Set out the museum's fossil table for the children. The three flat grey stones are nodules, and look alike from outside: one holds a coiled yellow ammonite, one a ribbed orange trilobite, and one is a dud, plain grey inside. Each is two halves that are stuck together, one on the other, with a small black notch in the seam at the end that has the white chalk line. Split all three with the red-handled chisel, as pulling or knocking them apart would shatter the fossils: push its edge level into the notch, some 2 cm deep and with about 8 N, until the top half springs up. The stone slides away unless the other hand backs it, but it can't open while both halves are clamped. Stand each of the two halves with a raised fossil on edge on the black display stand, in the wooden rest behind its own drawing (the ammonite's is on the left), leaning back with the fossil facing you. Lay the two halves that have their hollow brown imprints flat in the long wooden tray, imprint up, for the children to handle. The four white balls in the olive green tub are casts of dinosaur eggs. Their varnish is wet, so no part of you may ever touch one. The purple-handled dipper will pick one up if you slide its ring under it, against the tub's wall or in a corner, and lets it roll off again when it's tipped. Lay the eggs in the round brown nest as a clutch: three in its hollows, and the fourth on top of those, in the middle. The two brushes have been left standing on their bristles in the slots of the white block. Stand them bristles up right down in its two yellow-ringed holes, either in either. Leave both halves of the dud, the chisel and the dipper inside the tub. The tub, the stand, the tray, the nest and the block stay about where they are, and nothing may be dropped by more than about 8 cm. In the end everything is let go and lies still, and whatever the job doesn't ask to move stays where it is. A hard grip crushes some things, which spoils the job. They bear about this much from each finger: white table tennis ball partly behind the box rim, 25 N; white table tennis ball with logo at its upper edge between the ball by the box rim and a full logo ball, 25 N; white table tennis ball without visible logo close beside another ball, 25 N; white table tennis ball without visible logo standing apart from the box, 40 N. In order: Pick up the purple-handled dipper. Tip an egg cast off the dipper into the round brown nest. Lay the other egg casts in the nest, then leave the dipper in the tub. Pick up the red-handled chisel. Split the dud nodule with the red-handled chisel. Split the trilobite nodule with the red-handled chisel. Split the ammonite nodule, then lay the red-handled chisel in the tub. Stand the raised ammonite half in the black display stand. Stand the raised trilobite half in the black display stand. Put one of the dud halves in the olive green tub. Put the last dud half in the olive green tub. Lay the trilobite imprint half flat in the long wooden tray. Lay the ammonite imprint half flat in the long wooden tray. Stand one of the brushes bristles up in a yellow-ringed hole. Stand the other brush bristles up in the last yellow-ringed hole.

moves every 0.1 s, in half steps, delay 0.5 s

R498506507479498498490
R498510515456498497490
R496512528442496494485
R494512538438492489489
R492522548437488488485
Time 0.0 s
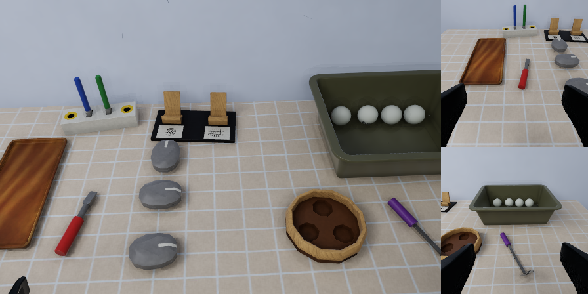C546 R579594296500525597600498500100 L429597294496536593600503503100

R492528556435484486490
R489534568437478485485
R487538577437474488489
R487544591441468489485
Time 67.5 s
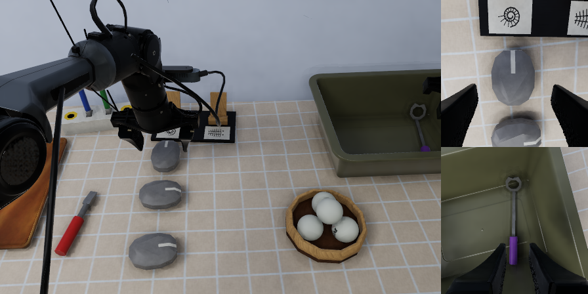C546 R595606372507592538598500481027 L470622369503598518600498493076

hold
hold
hold
hold
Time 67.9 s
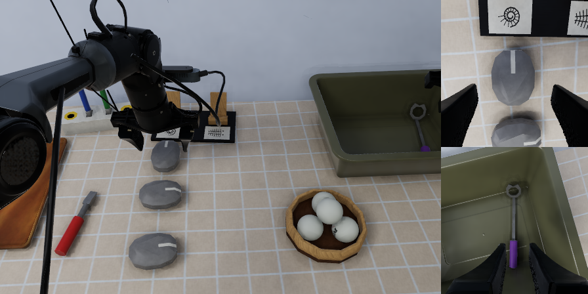C546 R595604373508591540598500481027 L470622369503598518600498493076

hold
L500522503496498501500
L498542507491496502500
L500550508490494504500
L497554506490494504500
L497540503491494502500
L497528503494496503500
L497516503
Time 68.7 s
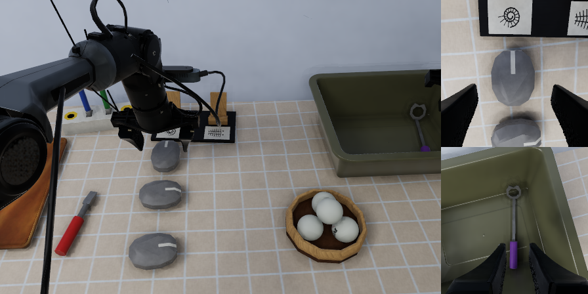C546 R595604373508591541598500481027 L470624370503598518600498493076

L497508503
L497506500
L497506500
L497508500
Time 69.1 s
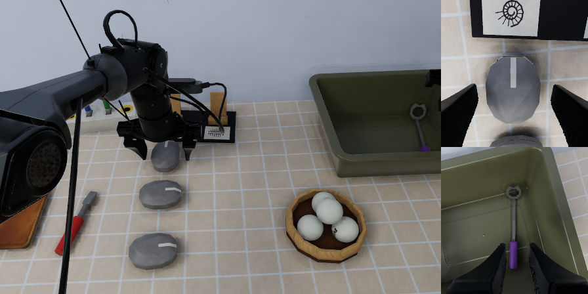C546 R595604373508591541598500481027 L470631371501599514600499496076

L497508500
L497506500499500501465
L499504499499500501465
L499502499500500500479
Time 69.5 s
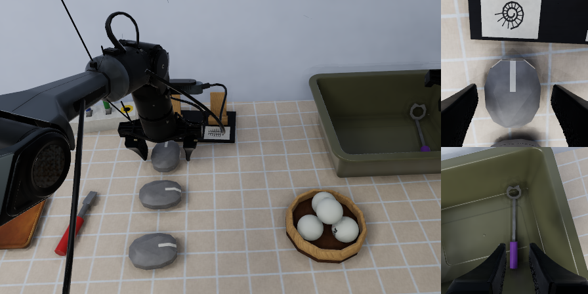C546 R595604373508591541598500481027 L470631371501599514600499496076

L500500500500500500489
L500500500500500500489
L499502499500500500489
hold
hold
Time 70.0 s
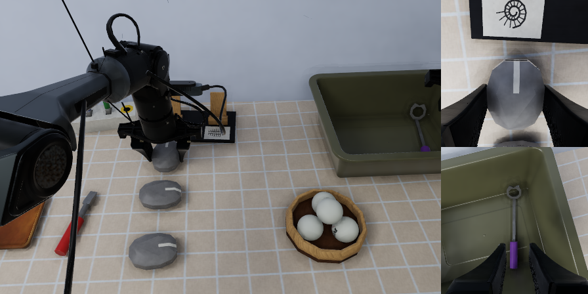C546 R595604373508591541598500481027 L470632371500599513600500497054

L499480496504524502490
L497460494510546502490
L493462495510578505490
L494466503510598507490
L497470508511608506490
L500474506510612507490
L500476503510614505490
L499476501510614505490
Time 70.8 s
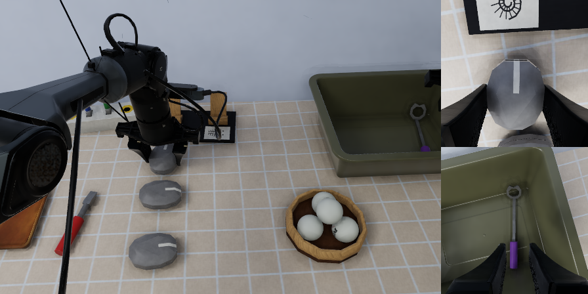C546 R595604373508591541598500481027 L468631368500599512597503476054

L499476499511614503490
L499476499511614503490
L499476499511612503490
L499476496513610502490
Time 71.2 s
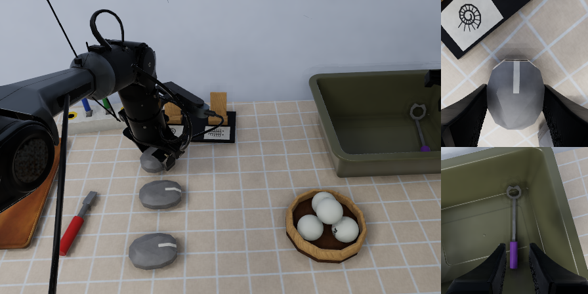C546 R595604373508591541598500481027 L466630368505599512564506424054

L501486499507582499490
L504496502503556497490
L507502502500526497490
L510508505497510497490
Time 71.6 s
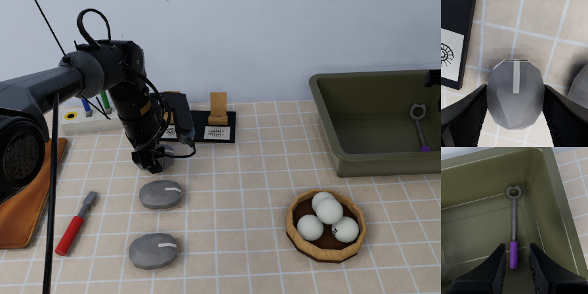C546 R595604373508591541598500481027 L465630367510599510505509401054

L510504505
L510502505497502497490
L508502503
L508500503
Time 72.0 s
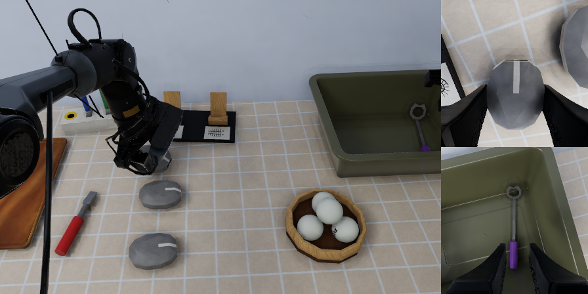C546 R595604373508591541598500481027 L463631367512599507467510406054

L508502503
L508502503
L508500503
L508500503
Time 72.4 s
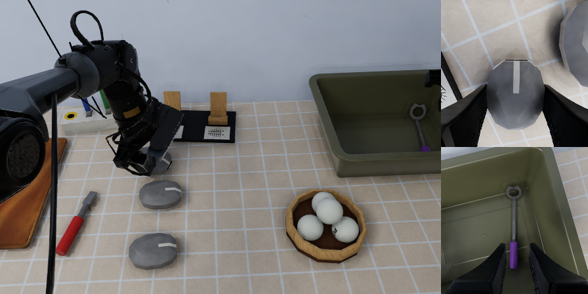C546 R595604373508591541598500481027 L464631367512599505466508406054

L507502502500500497515
L504502502501500499515
L503500500501500499509
hold
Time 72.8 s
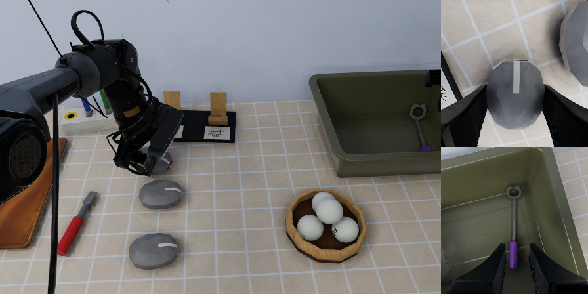C546 R595604373508591541598500481027 L464631367512599504466508406054

hold
hold
hold
hold
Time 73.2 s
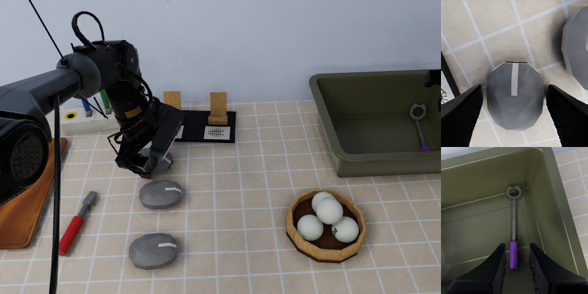C546 R595604373508591541598500481027 L464632367514599504467509406067

L499456501511500498500
L500416503521500494500
L501414504523500492500
L500430506519500494500
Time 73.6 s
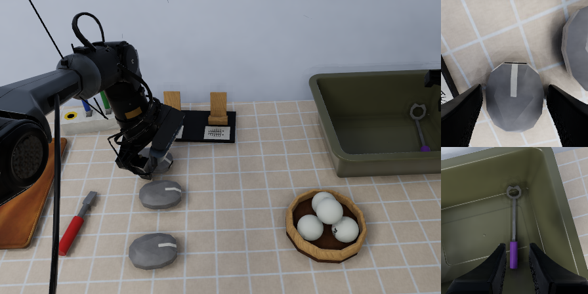C546 R595604373508591541598500481027 L464632367514599504467508406067

L471468483499452496493
L444494460482408495493
L424504448475372496489
L414506446475362499492
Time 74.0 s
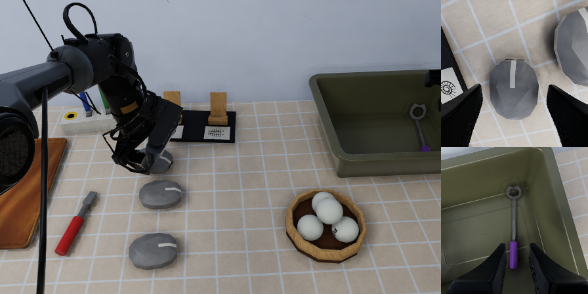C546 R595604373508591541598500481027 L465623367516598512466517407067

L414504446479358501488
L414504446480356502491
L416502447484356504488
L416502447486358505492
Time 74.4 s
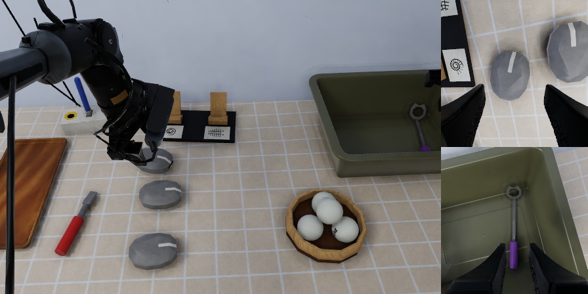C546 R595604373508591541598500481027 L460619361514598512503512401057

L434510461491392505494
L451518474496426504500
L474520489498464504500
L485518498500484503500
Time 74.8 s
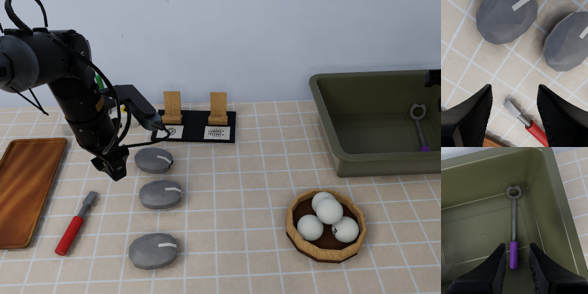C546 R595604373508591541598500481027 L447620352504600506574501433042

L489510502501494504500
L490508504
L489506502
L490506501
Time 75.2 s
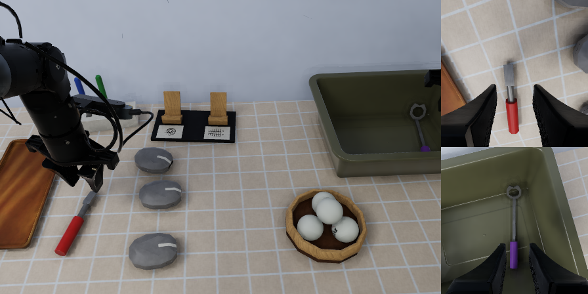C546 R595604373508591541598500481027 L440622346500600501597501477037

L491506502
L490506501
L493504501
L496504501
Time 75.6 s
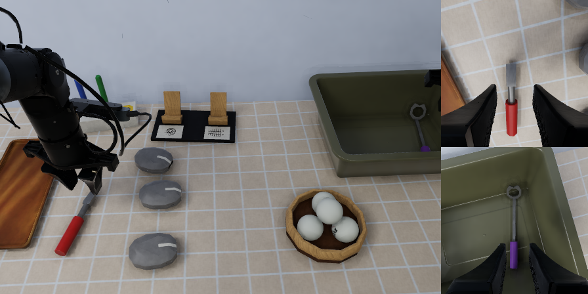C546 R595604373508591541598500481027 L439623346499600502598501478037

L496504501
hold
hold
hold
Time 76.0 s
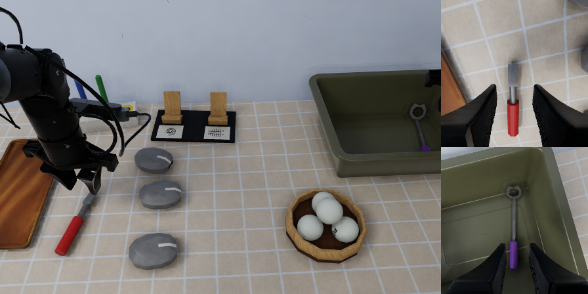C546 R595604373508591541598500481027 L439623346498600502598502478037

hold
hold
L500520500489498500500
L501542499476498500500
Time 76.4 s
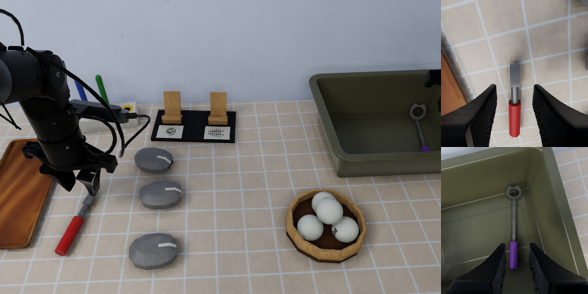C546 R595604373508591541598500481027 L438623346498600502598503479037

L502548496472498502495
L500542489473498500495
L502524490482498501500
L502512493487500501500
L502504493492500500500
L502500493
L502496493
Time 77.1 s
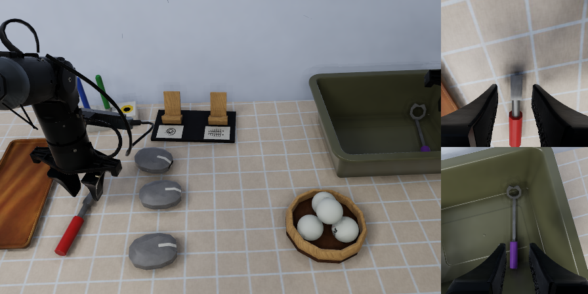C546 R595604373508591541598500481027 L438631347497600491598501479033

L503496494
L503496494
L502498496
R451494480496482493500 L502498496500500500467
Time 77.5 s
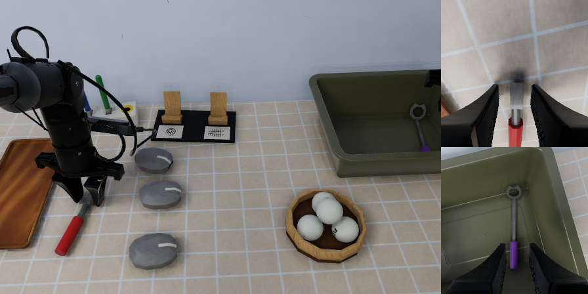C546 R595604373508591541598500481027 L438633347497599487598501480032

R404486461492464486500 L501500499500500500467
R369482444491450481500 L508452500519496496482
R360480437492444477500 L514404501539492492488
R365486434492442477500 L555386509545468478488
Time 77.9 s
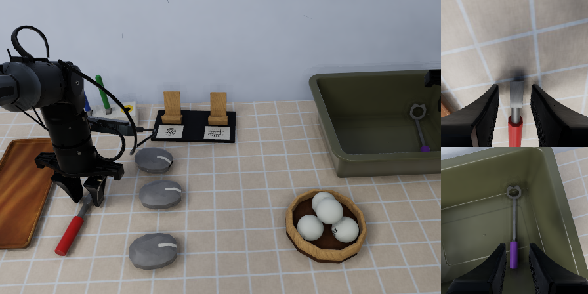C546 R595604373508591541598500481027 L438633346497599485598500480032

R368490434493442474500 L594390519544446462488
R371494434493440474506 L628426523528426447490
R371496434495440474506 L648454518511416438490
R371498434498440474500 L655478517494412435490
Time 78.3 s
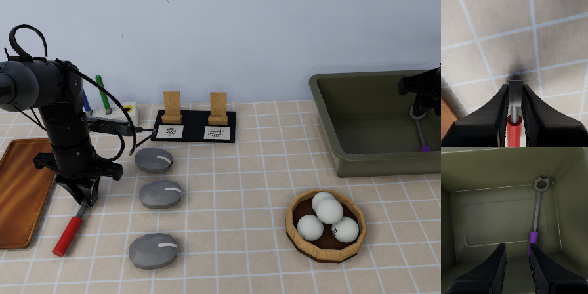C546 R575601367505592540600493503027 L438628345497599490598501481013

R371498434501440475500 L655490517484410433490
R372500436501440475500 L649506520474414437490
R374504437501440475500 L644524520464416441490
R374508440504440475500 L621536516462430453490
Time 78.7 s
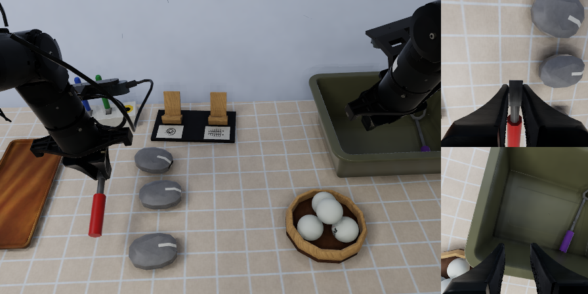C546 R552600358503592539591482536032 L454614348519598510597480515013

R372510444507442475500 L600536517466442463490
R387518455507448478505 L567524517478460477490
R401524464506456480505 L546512517488472484490
R444530487503474486500 L526500514496482490490
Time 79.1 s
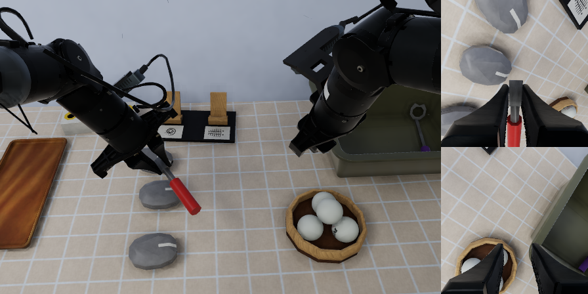C546 R528600348500592540571472565032 L478616350544589513567457560013

R479532503502488490500 L517492512502490493490
R499524514503496494500 L511490512503494494490
R504516516 L510492510503496497490
R504506513 L508492509
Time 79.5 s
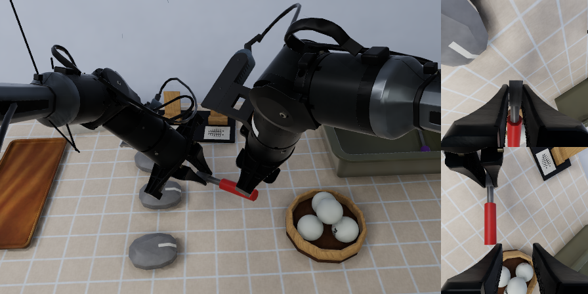C546 R506602339496590543544463582037 L490623350553584510543463582013

R504504510 L508490509
R507504507 L507492507
R507504507 L505494506
R507502507 L503494503
